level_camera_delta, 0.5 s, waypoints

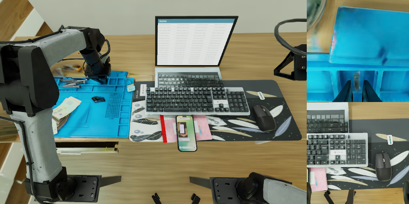R 346 260 213, 2 90 44, 100 -1 -1, 98. L -246 547 390, -1 100 -4, 100 1 0, 14. Camera 564, -1 89 45, 100 1 0

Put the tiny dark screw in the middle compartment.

R500500500500500500500 L504446495499503500499
